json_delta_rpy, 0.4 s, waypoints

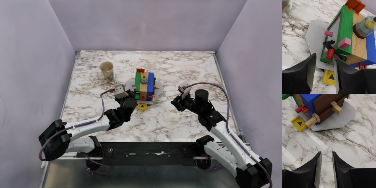R 241 -147 168, 66 62 -42, 69 -73 0, 21. L 284 105 159, 97 1 -26, 12 -90 41, 32. Camera -162 46 951, 50 -1 -87, -1 -100 1

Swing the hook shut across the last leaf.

{"right": {"position": {"x": -0.4, "y": -0.1, "z": -0.6}, "rotation": {"roll": -0.3, "pitch": 0.2, "yaw": -0.2}}, "left": {"position": {"x": 1.4, "y": -6.9, "z": 4.3}, "rotation": {"roll": -1.8, "pitch": -0.3, "yaw": -2.4}, "grip": 0.38}}
